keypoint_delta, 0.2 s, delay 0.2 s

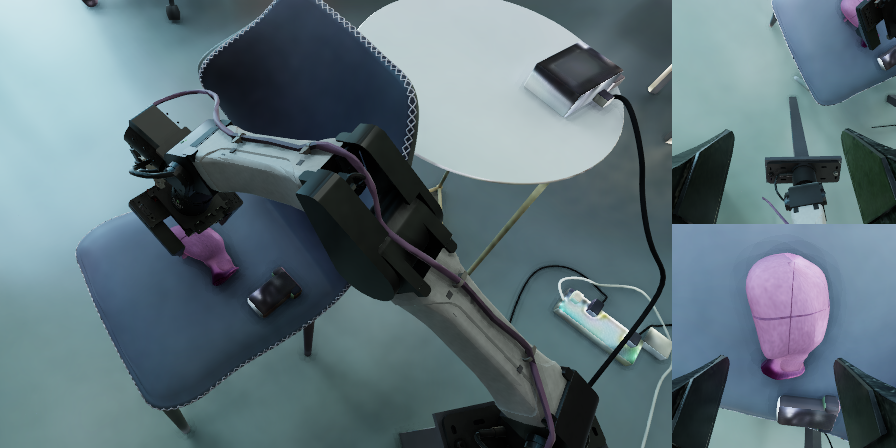R -189 623 324, -36 92 16, 65 13 75, 86. L -378 263 182, -8 89 45, 98 -1 18, 87. Camera 1162, 7 87 49, 100 -8 0

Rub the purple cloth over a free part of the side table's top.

R483556516500502491501501502 L500500500
